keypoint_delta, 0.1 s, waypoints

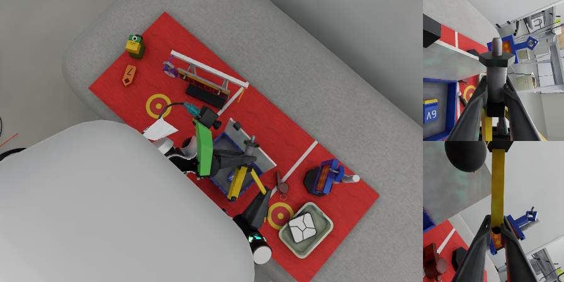R 104 653 -4, 43 -26 86, 29 -87 -41, 11. L 67 606 68, 95 29 7, 29 -86 -41, 17. Camera 795, 0 99 15, 100 0 0

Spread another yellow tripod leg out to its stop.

R509498507502492497496511506 L500500501495515505505486491
